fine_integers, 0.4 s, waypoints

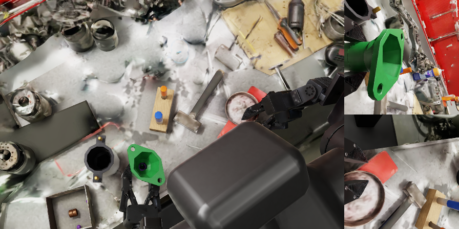R 188 -234 66, 12 56 -82, 98 -20 0, 31. L 228 97 104, 85 -44 -27, -51 -80 -30, 50. Camera 99 71 1203, 19 -11 -98, -49 -87 0
18768,-23425,6589,-20788,-16894,-6589,3070,22792,9693,10435,22411,-9403,18333,4982

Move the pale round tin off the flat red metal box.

18778,-23445,6583,-20785,-16884,-6591,2966,25214,6215,8300,21646,-7069,17192,704
